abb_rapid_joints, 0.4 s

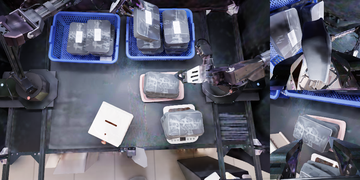R joints 23 -42 49 -33 64 112, 9 -223 194, 31 49 -81, 26 -87 -43, 54. L joints 46 25 -12 -65 56 -8, 284 -50 224, -22 -86 -47, -1 -48 88, 49. Camera -208 -14 952, 20 -1 -98, -3 -100 1
T_ROB_R: MoveAbsJ [22.6,-41.8,48.7,-32.8,63.7,112.4], vmax, fine, tool0;
T_ROB_R: g_MoveTo 54.0;
T_ROB_L: MoveAbsJ [46.2,25.1,-11.7,-65.4,56.4,-8.5], vmax, fine, tool0;
T_ROB_L: g_MoveTo 48.8;

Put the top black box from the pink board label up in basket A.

T_ROB_R: MoveAbsJ [22.2,-41.6,49.5,-32.6,63.4,112.3], vmax, fine, tool0;
T_ROB_R: g_MoveTo 53.8;
T_ROB_L: MoveAbsJ [46.1,24.1,-10.2,-65.9,56.1,-8.5], vmax, fine, tool0;
T_ROB_L: g_MoveTo 6.2;
